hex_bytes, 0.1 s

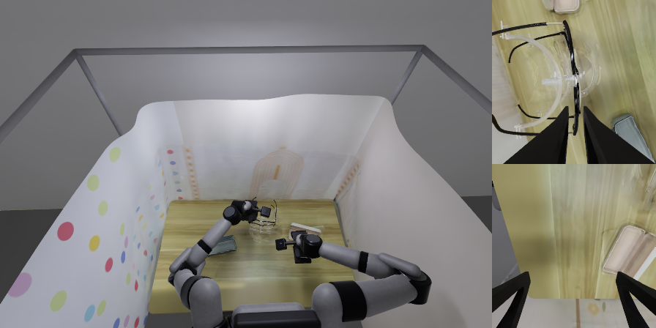R 240 1053 364, 1 100 1, -2 -1 100, 89. L 51 1072 537, 37 93 4, -26 15 -95, 15. Camera 1277, 0 77 64, 100 -1 0

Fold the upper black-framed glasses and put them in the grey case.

8037F380A80880380101D7F38018537F480780ED1E
